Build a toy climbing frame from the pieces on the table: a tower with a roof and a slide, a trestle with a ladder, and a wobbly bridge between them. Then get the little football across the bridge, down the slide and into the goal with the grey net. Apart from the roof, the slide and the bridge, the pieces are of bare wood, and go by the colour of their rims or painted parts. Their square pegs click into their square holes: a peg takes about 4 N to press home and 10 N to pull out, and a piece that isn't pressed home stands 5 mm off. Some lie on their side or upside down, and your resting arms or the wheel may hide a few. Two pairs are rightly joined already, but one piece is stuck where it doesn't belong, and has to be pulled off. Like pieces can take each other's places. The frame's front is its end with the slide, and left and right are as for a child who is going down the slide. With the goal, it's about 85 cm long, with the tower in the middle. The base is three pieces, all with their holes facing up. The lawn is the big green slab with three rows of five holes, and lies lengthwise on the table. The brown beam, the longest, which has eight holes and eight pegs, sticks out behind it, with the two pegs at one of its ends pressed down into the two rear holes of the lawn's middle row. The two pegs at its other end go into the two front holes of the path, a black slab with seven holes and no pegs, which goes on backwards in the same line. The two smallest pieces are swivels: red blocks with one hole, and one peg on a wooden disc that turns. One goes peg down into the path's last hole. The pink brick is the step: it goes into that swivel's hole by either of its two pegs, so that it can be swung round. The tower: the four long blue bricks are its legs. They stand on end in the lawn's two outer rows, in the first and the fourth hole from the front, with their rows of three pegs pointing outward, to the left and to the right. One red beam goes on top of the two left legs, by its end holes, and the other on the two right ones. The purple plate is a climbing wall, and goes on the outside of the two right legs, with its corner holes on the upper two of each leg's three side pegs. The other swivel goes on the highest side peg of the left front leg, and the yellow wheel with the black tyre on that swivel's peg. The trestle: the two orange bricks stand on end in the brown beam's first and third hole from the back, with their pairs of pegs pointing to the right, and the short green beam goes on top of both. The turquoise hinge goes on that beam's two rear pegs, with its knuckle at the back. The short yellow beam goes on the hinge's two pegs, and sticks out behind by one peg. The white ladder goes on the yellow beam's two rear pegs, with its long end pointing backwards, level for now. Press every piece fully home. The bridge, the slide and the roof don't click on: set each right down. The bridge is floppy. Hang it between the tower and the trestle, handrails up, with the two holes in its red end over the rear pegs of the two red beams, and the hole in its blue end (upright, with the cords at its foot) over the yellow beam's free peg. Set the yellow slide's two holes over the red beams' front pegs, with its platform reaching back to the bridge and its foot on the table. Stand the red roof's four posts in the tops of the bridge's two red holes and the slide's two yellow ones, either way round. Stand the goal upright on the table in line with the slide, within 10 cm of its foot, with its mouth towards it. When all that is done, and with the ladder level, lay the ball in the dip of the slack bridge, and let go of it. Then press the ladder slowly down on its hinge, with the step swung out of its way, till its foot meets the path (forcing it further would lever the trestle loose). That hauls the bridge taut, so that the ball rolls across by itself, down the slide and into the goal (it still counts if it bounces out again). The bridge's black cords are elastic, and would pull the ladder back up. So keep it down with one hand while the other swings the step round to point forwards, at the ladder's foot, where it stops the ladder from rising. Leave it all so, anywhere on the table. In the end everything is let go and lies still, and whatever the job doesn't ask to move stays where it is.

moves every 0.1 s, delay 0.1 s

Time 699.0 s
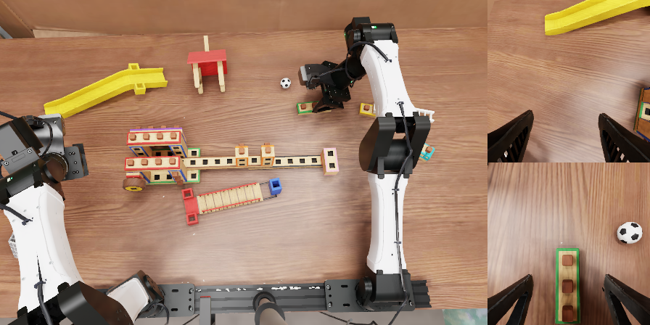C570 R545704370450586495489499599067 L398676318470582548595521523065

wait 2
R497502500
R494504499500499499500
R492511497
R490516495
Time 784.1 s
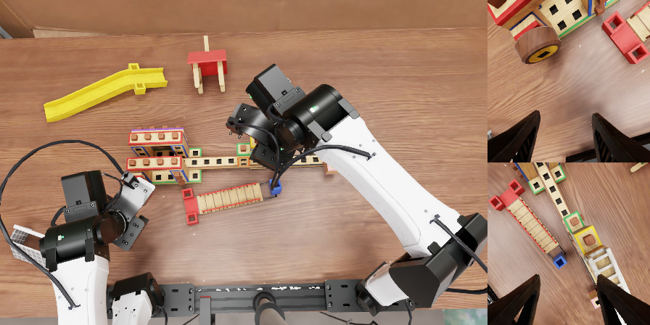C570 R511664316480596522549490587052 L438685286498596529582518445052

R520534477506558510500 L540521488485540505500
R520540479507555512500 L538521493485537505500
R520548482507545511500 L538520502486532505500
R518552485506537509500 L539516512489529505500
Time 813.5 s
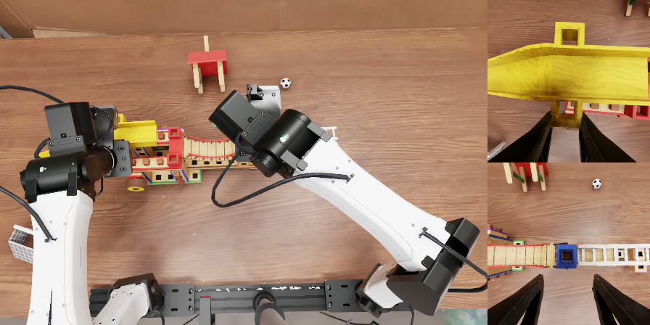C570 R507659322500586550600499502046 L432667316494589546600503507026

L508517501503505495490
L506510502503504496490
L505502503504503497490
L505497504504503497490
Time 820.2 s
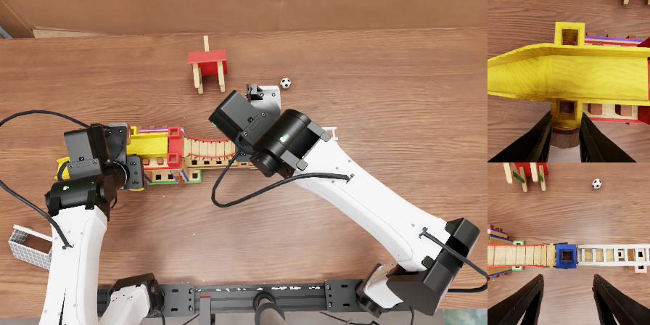C570 R507659322500586550600499502046 L435680316498586550600499505026

L505508499497502499490
L501508499497500499490
L496508498497498499490
L499508498497499499490
L501508499497500499490
L501508499497500499490
L501508499497500499490
L501508499497500499490
L501508499497500499490
L501508499497500499490
L501508499497500499490
L501508499497500499490
L501508499497500499490
L498506499497499500490
L494505498498498500490
L499505499498499500490
L504506500498502500490
L499507499497500500490
L494507498497498500490
L499507499497499500490
L504507500497502500490
L500507499497500500490
L495508499497498500490
L498508499497499500490
L500508499497500500490
L500508499497500500490
L500508499497500500490
L500508499497500500490
L500508499497500500490
L500508499497500500490
L500508499497500500490
L500508499497500500490
L500508499497500500490
L500503499499500500490
L500499500501500501490
L500497500
L500497500501500501490
L500494499503500501490
L500491499504500501490
L500488499505500501490
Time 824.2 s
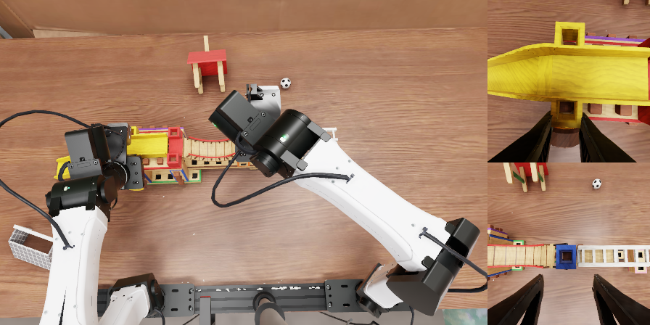C570 R507659322500586550600499502046 L435679315497586551600500505026

L500486500506500501490
L500487500505500501490
L500489499504500501490
L500492500503500501490
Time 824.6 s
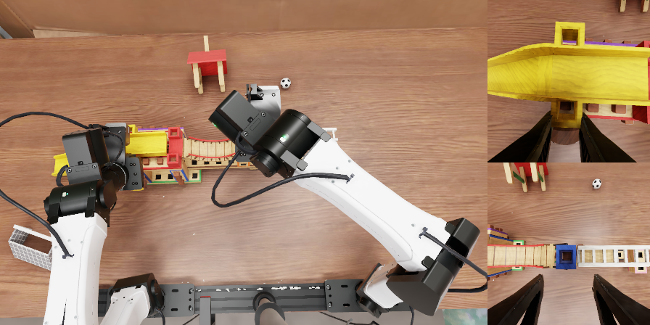C570 R507659322500586550600499502046 L435677315497584554600501505026

L500493500
L499494500
L499494500
L499494500
L499495500
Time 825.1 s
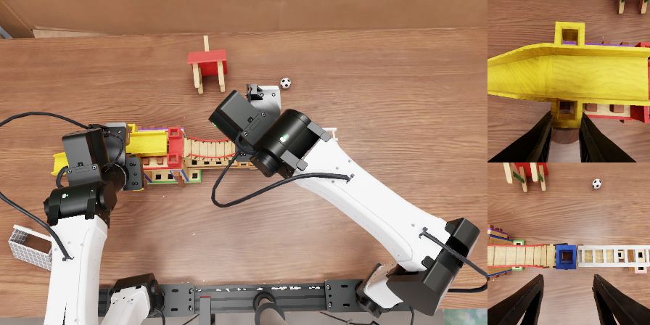C570 R507659322500586550600499502046 L435676315497583555600501504026

L499496500
L499498500
L499498501
hold
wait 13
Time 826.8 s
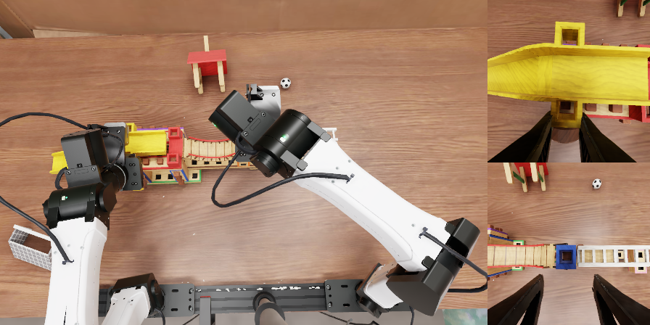C570 R507659322500586550600499502046 L435675315496583556600501504026

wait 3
L499501499
L497502499
L496502499499500499490
L495502499
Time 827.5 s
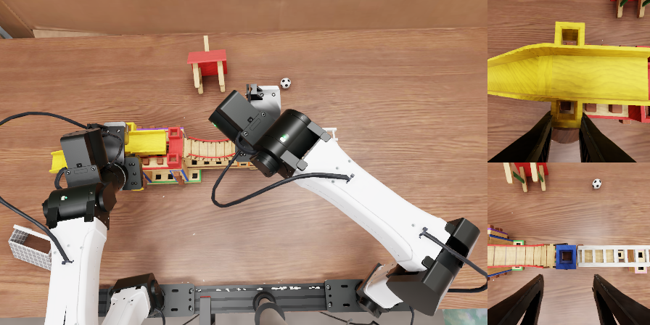C570 R507659322500586550600499502046 L435675315496583556600502504026

L495502499498500498490
L496502499498501498490
L498503500498502497490
L500505500498502497490
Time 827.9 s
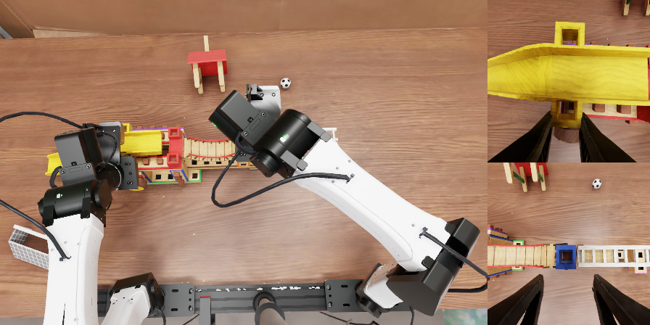C570 R507659322500586550600499502046 L432676315496584554600502505026

L502507500497502497490
L504508500497502497490
L504507500498501497490
L505505500498501498490
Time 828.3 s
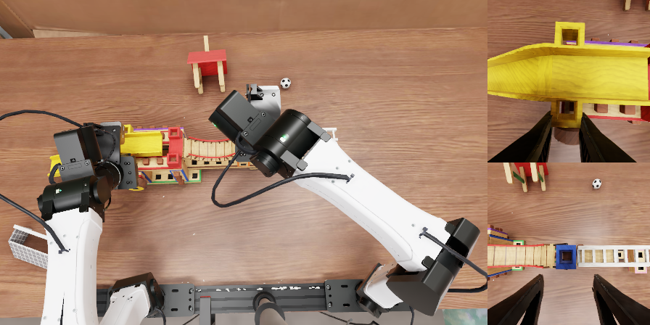C570 R507659322500586550600499502046 L432678315497586552600501504026

L507503500
L507503500
L507501500
L506501499
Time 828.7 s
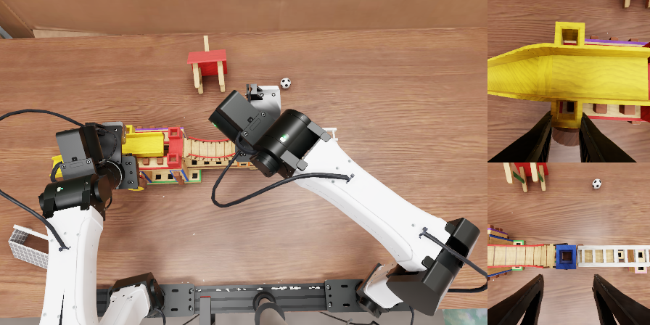C570 R507659322500586550600499502046 L433678316498586551600500504026

L505501499
L504501499
L503501499
L503501499
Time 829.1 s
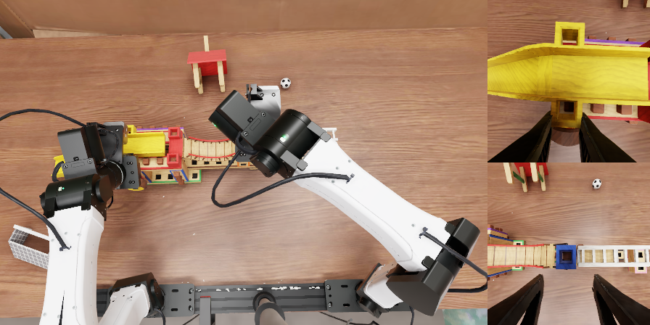C570 R507659322500586550600499502046 L434678316498586551600500504026

L503501499
L503501499
L502501500
hold
hold
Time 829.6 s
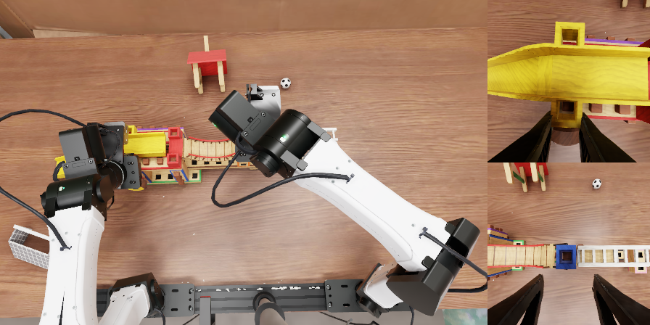C570 R507659322500586550600499502046 L434678316499586551600499504026

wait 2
L500503500
L500504500499500500490
L500506500498500499490
L499508500
L499509500497500499490
L499509500497500499490
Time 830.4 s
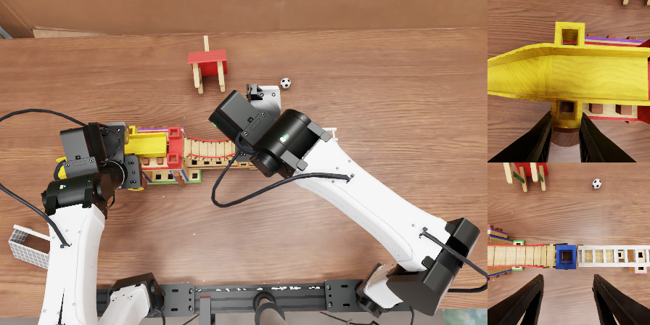C570 R507659322500586550600499502046 L434679316499587550600499504026

L499509500497500499490
L499509500497500499490
L499509500497500499490
L499509499497500499490
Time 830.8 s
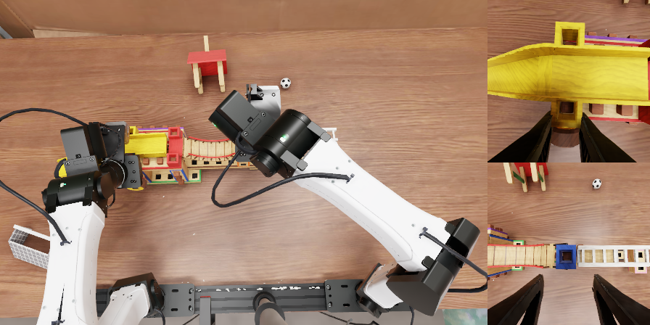C570 R507659322500586550600499502046 L434680316499587549600498504026

L499509499497500499490
L499509499
L499508499
L499509498
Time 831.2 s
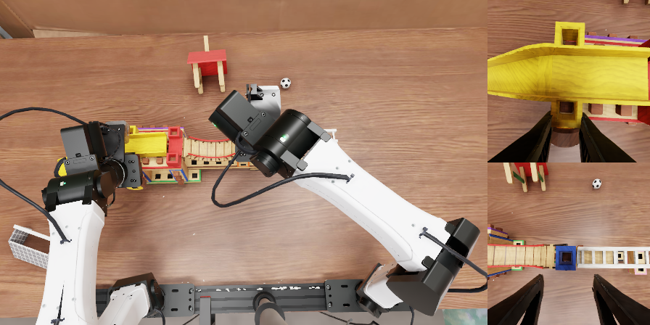C570 R507659322500586550600499502046 L434680316500587549600498504026

L499509498
L499509498
L499509498
L498507499498499500490
L497505499499498500490
L501505500498500500490
L506506501498502499490
L502506500498500499490
L496507499498498499490
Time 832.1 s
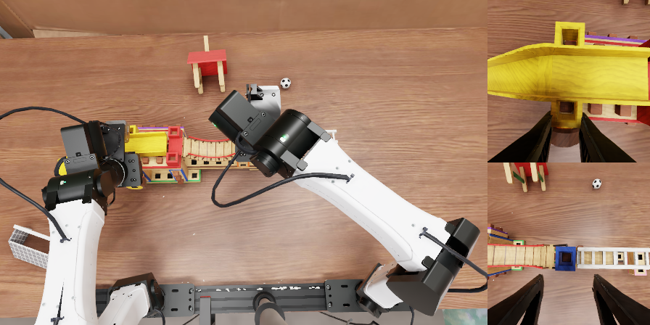C570 R507659322500586550600499502046 L434680316500587549600498504026

L501507499498500500490
L506507500498502500490
L502508499498501500490
L498508498497499499490
L500508499497500499490
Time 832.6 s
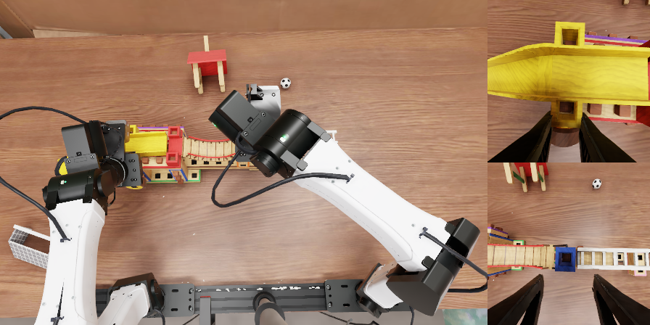C570 R507659322500586550600499502046 L434680317499587549600498505026

L502508499498501499490
L502508499
L502508498
L502508498
L502508498
L502508498
L502508498
L502508498
L502508498
L498506499498499499490
L495504500499498499490
L500505500498500499490
L506505501498502499490
L501506500498500499490
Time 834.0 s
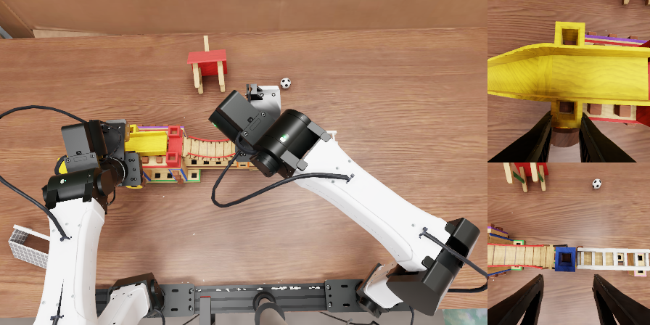C570 R507659322500586550600499502046 L434679317499587549600498504026

L495506499498497499490
L500507499498499499490
L505507500498501499490
L501507499498500499490
L496507499498498499490
L499507499498499499490
L502507500
L501507500
L501507499
L501507499
L501507499
L501507499
L501507499
L501508499
L501507500
L501503499499500500490
L501498500501500500490
L501496500502500500490
L501494499503500500490
L501491499504500501490
L501487499506500501490
L501486499506500501490
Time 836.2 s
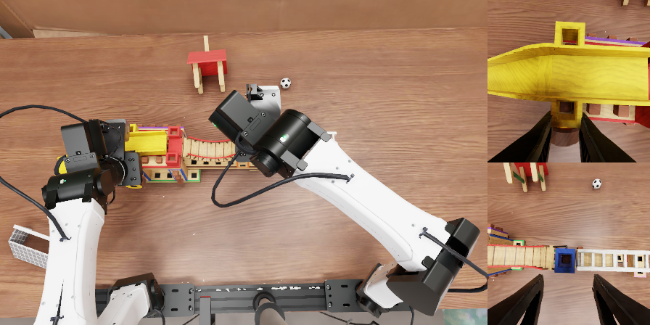C570 R507659322500586550600499502046 L434678317499587550600499504026

L501485498507500501490
L501487499506500501490
L501489499505500501490
L501493499504500500490
